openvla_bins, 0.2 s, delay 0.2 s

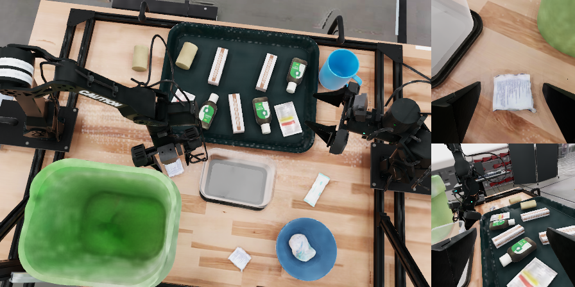R 235 -81 841, -93 -29 22, 36 -82 44, 80. L -113 60 945, 19 74 65, -94 32 -9, 68. Camera 953, 1 -25 -97

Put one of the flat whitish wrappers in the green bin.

128 128 128 128 128 128 255 129 129 130 128 128 128 187
